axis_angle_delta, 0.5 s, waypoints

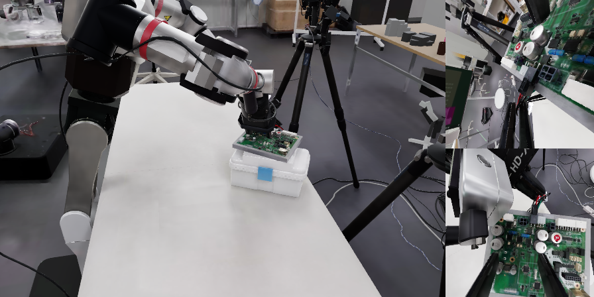R 411 -32 177, 23 37 -90, 86 -52 0, 60. L 507 63 153, 53 -65 -54, -70 2 -72, 3. Camera 124 -1061 749, 14 85 -51, 99 -16 0

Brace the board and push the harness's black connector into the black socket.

right position: 0.0 0.1 -0.4; rotation: -0.99 0.13 0.07 0.1; gripper: 5.9
left position: 0.0 0.0 0.0; gripper: 0.0
